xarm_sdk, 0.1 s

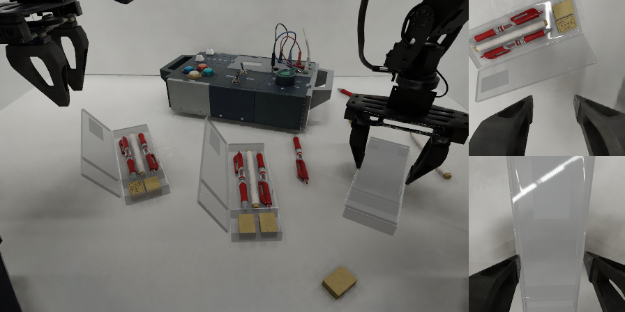R 239 -227 33, -1 -3 -100, -52 -85 3, 66. L 247 231 173, 1 0 -100, -100 -4 -1, 40. Camera -104 13 312, 81 0 -59, -1 -100 0
right.set_servo_cartesian([239.0, -226.9, 33.4, 178.2, -0.2, -31.4])
right.set_gripper_position(820)
left.set_servo_cartesian([247.2, 230.8, 172.5, -179.6, -0.1, -87.9])
left.set_gripper_position(491)

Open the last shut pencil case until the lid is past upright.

right.set_servo_cartesian([238.0, -225.8, 39.9, 173.2, -0.1, -31.5])
right.set_gripper_position(693)
left.set_servo_cartesian([247.4, 230.7, 172.6, -179.5, 0.0, -88.0])
left.set_gripper_position(489)
